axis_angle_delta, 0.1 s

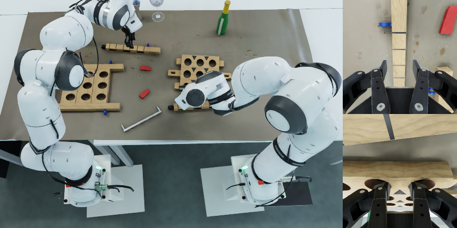R 399 -111 19, 58 -5 -82, 8 100 -1, 33. L 639 198 70, 0 0 -100, -99 11 0, 52. Camera -228 -16 1160, 39 1 -92, -1 -100 -2

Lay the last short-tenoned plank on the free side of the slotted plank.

right position: 0.0 0.0 0.0; gripper: 0.5
left position: 0.0 0.0 0.0; gripper: 5.2
